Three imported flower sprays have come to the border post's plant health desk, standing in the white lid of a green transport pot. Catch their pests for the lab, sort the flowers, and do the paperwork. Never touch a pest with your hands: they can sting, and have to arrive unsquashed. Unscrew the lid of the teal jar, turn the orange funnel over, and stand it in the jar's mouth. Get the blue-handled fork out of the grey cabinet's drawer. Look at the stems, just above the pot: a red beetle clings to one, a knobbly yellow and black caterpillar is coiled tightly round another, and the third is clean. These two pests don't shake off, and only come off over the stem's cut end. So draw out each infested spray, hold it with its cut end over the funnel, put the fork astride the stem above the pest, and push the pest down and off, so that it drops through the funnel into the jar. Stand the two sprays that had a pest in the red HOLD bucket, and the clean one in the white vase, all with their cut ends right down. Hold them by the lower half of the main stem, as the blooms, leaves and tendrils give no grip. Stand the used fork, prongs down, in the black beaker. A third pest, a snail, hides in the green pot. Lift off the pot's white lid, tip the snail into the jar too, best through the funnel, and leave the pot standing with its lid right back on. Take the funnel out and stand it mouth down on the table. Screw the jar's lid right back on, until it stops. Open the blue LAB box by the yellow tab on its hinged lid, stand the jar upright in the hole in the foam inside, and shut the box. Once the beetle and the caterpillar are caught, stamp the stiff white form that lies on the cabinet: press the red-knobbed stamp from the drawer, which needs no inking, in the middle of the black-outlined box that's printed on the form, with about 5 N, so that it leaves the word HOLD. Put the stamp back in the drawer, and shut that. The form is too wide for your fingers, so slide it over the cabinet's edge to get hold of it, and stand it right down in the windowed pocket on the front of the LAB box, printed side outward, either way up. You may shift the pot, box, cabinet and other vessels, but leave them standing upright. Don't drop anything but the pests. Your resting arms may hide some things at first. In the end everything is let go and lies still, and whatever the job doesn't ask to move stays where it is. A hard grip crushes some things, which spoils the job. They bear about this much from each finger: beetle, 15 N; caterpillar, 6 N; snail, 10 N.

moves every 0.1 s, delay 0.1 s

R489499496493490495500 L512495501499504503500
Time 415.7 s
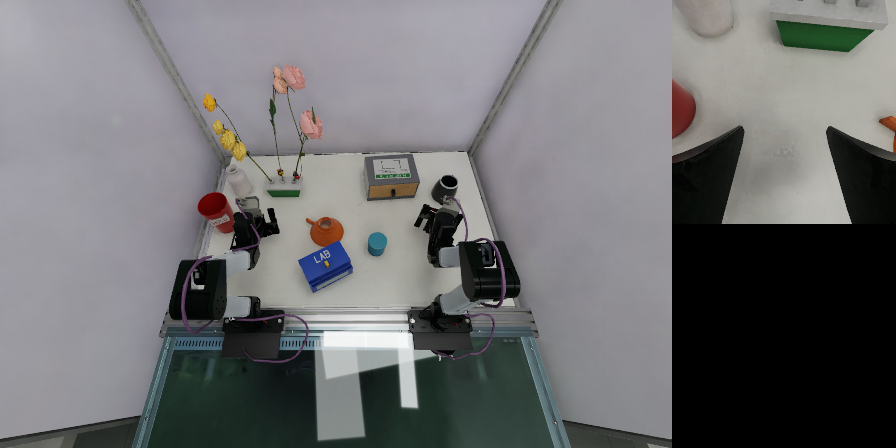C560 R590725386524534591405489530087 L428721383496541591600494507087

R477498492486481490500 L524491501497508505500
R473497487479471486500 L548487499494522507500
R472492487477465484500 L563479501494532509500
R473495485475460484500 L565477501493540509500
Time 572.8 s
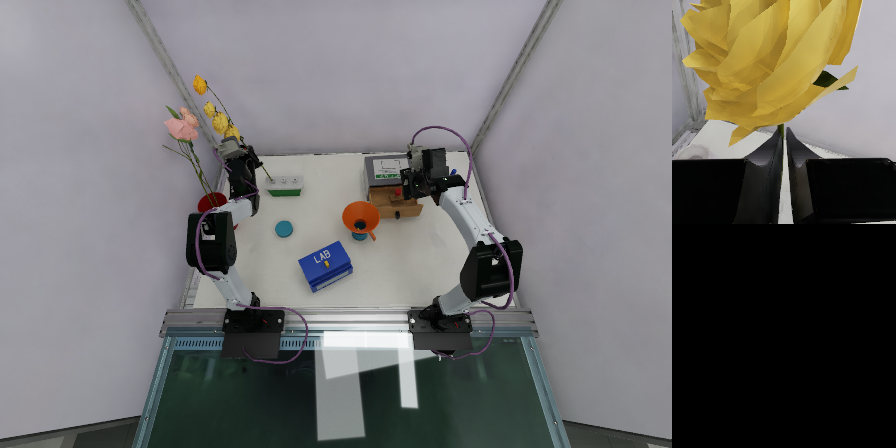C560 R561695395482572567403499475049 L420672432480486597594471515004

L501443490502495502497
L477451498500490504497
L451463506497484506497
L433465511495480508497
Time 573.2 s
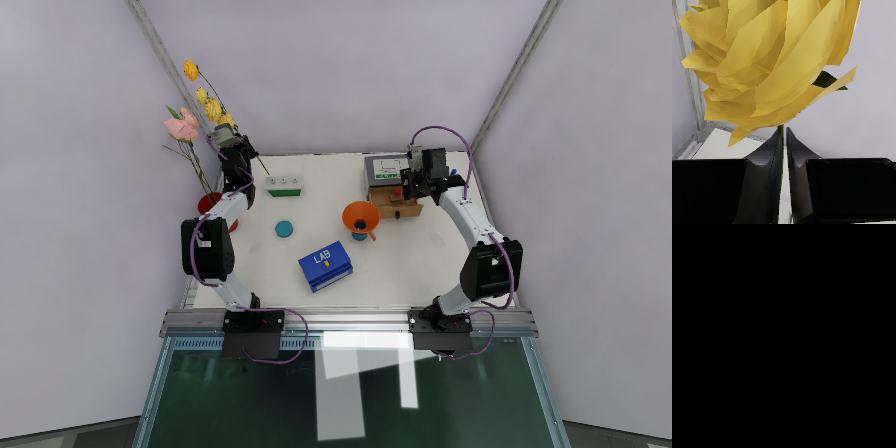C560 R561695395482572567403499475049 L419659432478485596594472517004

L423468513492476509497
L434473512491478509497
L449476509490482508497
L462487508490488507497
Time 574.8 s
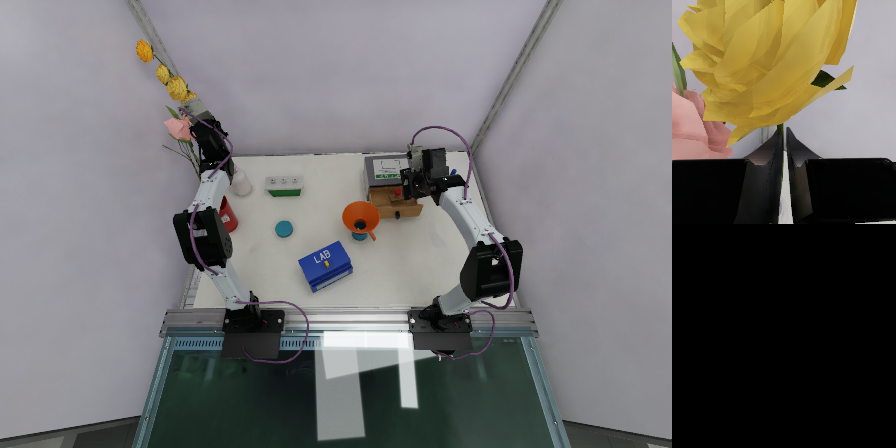C560 R561695395482572567403499475049 L390651439452491587587487547004

L500495492
L500494492
L500493492
L500493492
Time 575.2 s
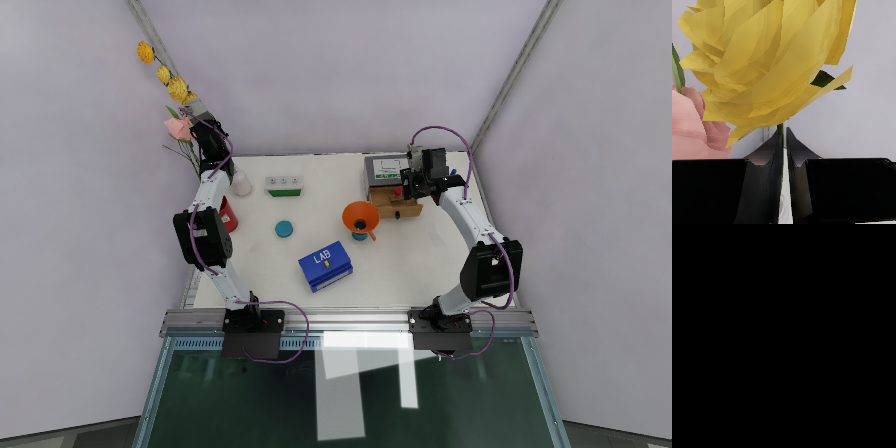C560 R561695395482572567403499475049 L390652438452492587587488547004

L500493492
L500492492
L500491492
L500491492
L500491492
L500491492
L500490492
L500490492
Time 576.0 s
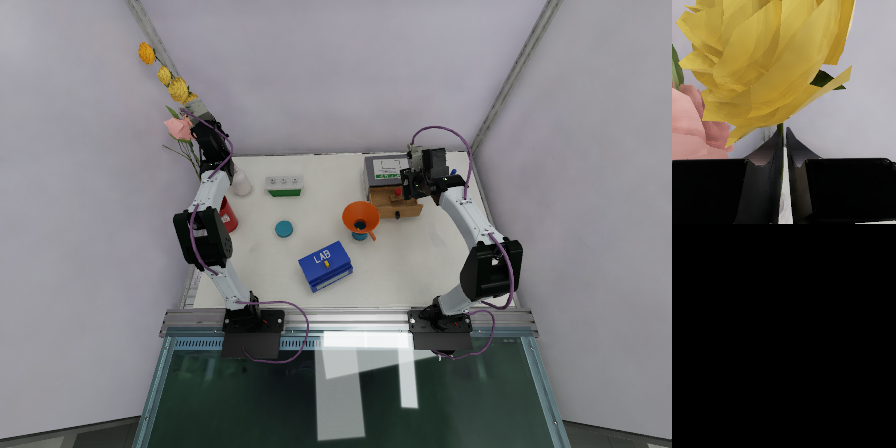C560 R561695395482572567403499475049 L390652438452493587588489547004

L500490493
L500492495
L500497498
L499502501
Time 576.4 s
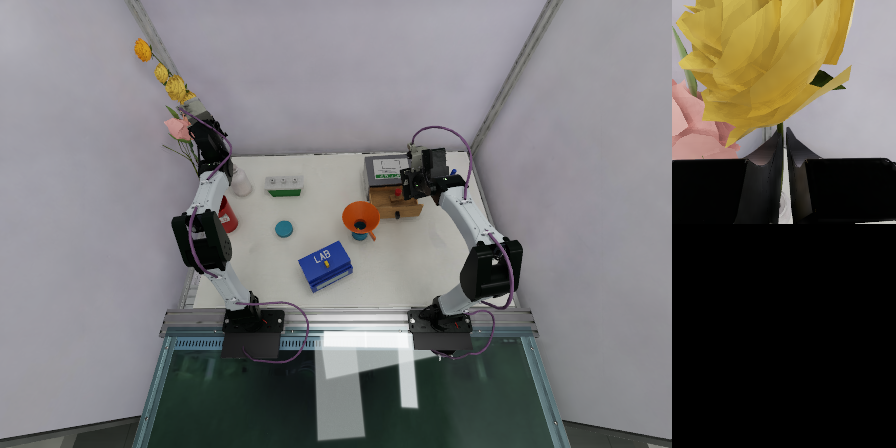C560 R561695395482572567403499475049 L390649436452490587588489547004

L500505502
L500505502
L500505502
L500505502
L500505502
L500504502
L500504502
L500504502
L500504502
L500504502
L500504502
L500504502
L500504502
L502511505501500498497
L505518508503501497497
L504522508503501497497
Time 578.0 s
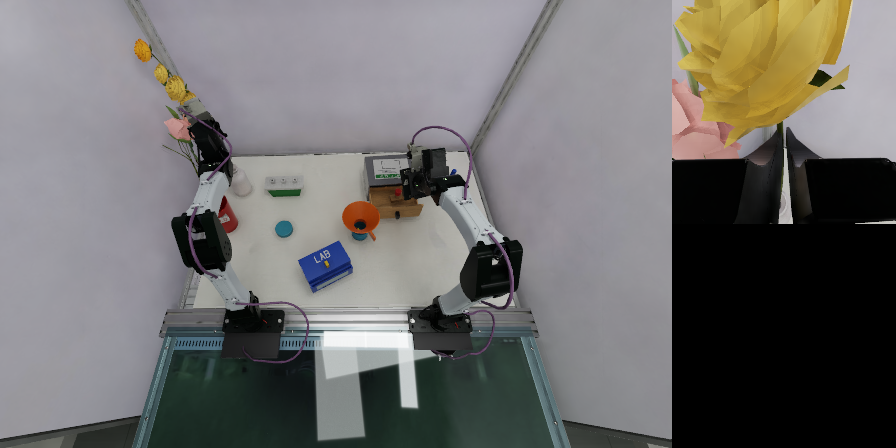C560 R561695395482572567403499475049 L390650436452491587588489547004

L502523507503500498497
L502522507503500498497
L502523508502500498497
L502524508
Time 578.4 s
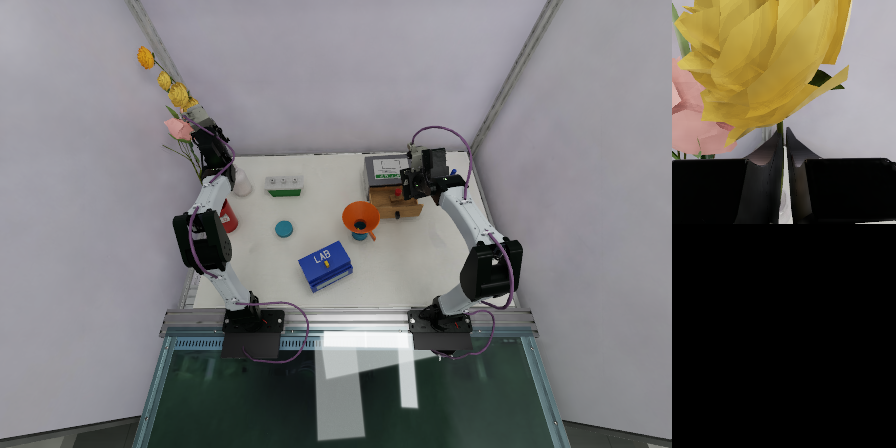C560 R561695395482572567403499475049 L391654436452490587587488547004

L502526508
L502522508
L502520508
L503519509
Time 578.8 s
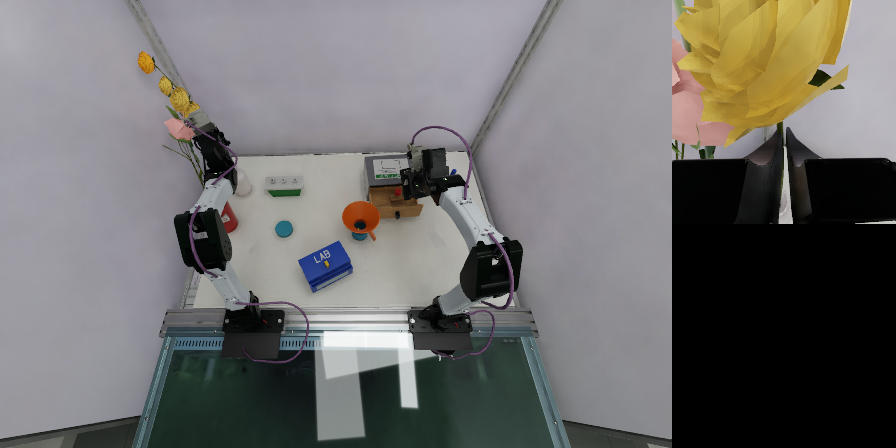C560 R561695395482572567403499475049 L390656435451488586587487548004

L503518509
L501515505497501499497
L498512501495500500497
L498512501495500500497
L499512502495500500497
L501511502496501500497
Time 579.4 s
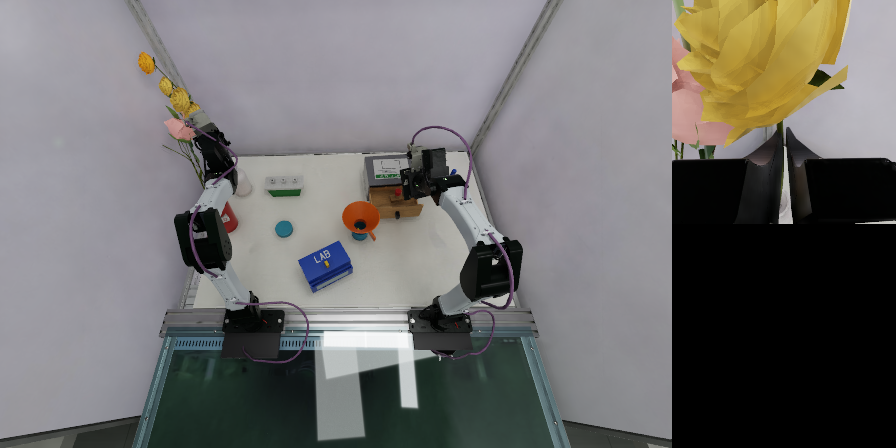C560 R561695395482572567403499475049 L390657435451488586587487548004

L501511502496501500497
L501511502496501499497
L501511502496501499497
L501511502496501499497
L502511502496501499497
L502511502496501499497
L502511502496501499497
L501511502496501499497
L501511502496501499497
L501510502496501500497
L502510502497501500497
L502508502
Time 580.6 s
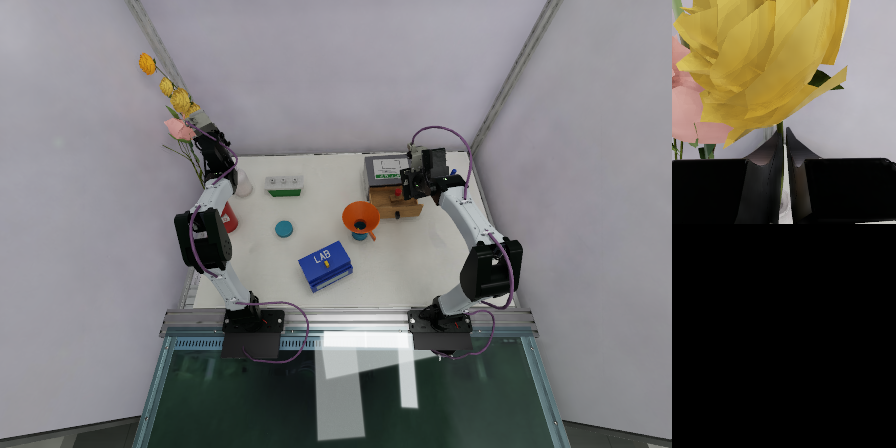C560 R561695395482572567403499475049 L390657435451489586587488548004

L502508502
L501506502
L501506502
L501506502
L501506502
L501506502
L501506502
L501506502
L501506502
L501506502
L501506502
L500505502
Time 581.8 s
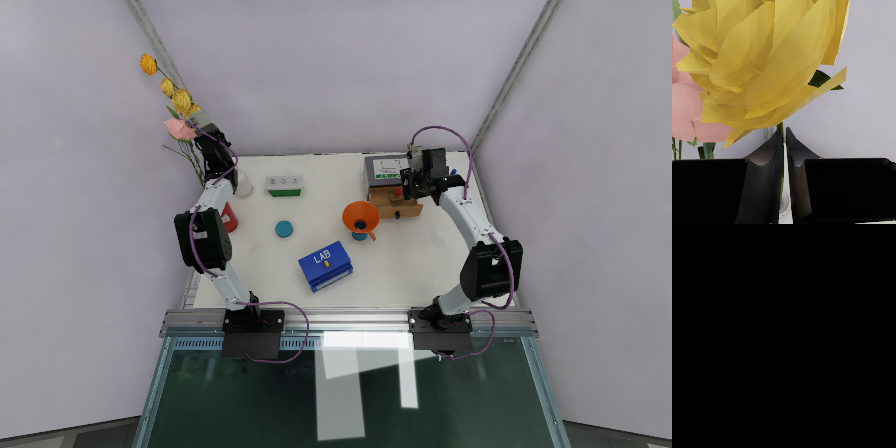C560 R561695395482572567403499475049 L390658435451489586587489548004

L500505502
L499504502
L500503502
L500502501
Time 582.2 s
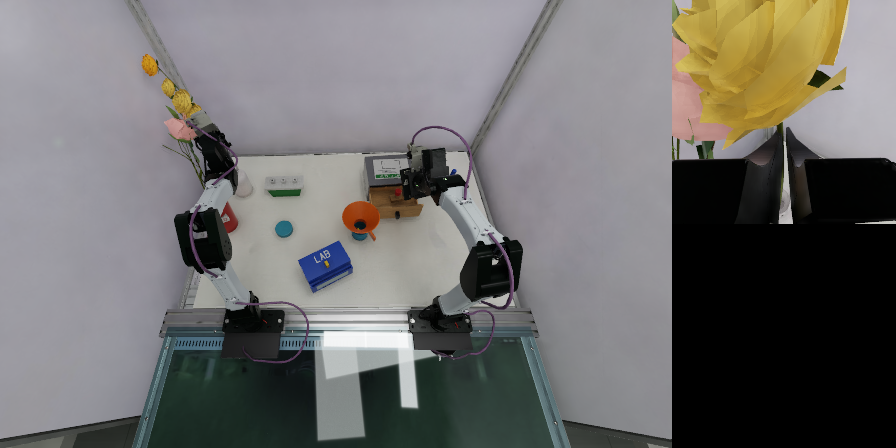C560 R561695395482572567403499475049 L390659435451490587587489548004

L500502501
L499502501
hold
hold
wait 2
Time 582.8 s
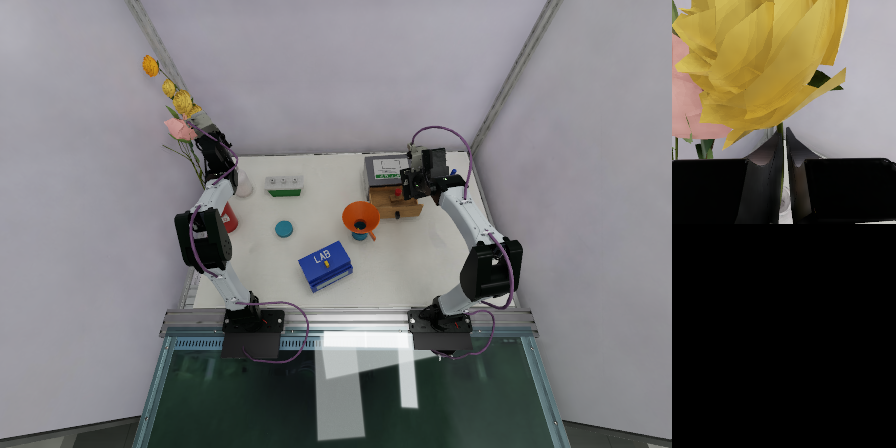C560 R561695395482572567403499475049 L390660435451491587587489548004

hold
L500496500
L500496500
L500496500
L499509503503500498497
L498523507505499497497
L498533507505499497497
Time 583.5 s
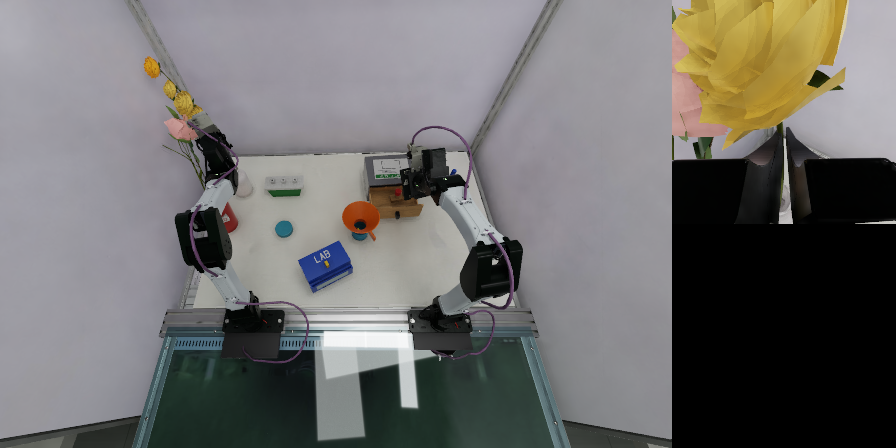C560 R561695395482572567403499475049 L390662436451492587587490548004

L499535505505499497497
L499526500506499498497
L499513498509499499497
L499508499511499500497
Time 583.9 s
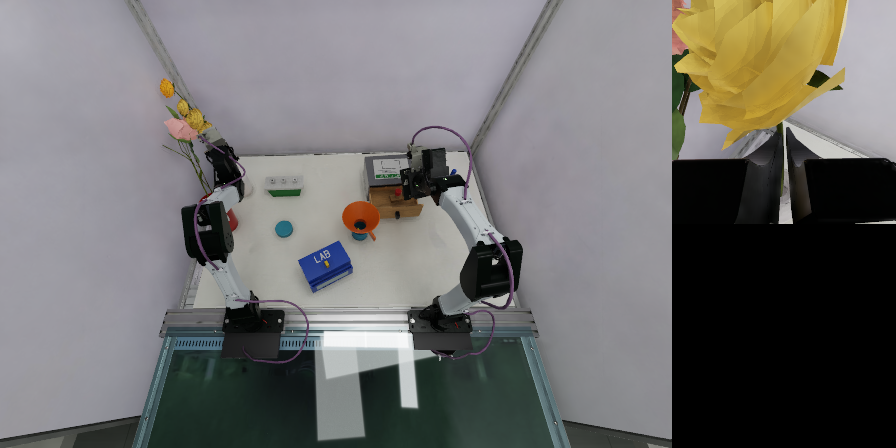C560 R561695395482572567403499475049 L390679437451498587587490548004

L499511500511499500497
L499513500509499499497
L498512499508499499497
L498503499509499499497
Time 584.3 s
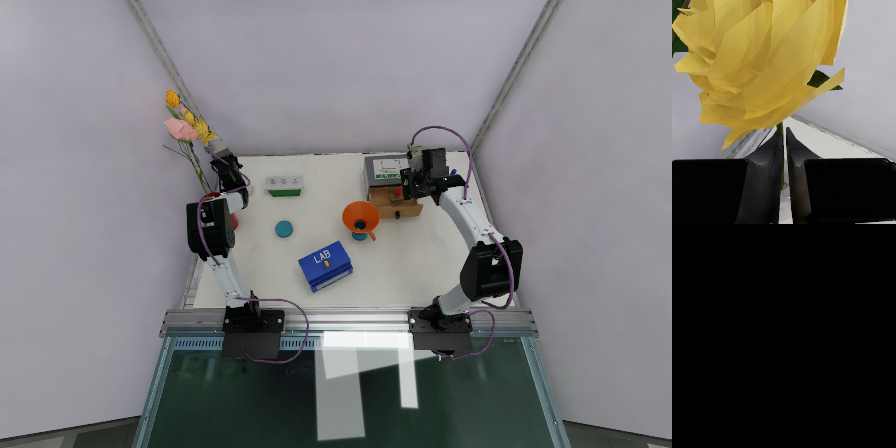C560 R561695395482572567403499475049 L390688437451495587587489548004

L499501499508499499497
L499501500505499499497
L499502500503499499497
L499502500502499499532
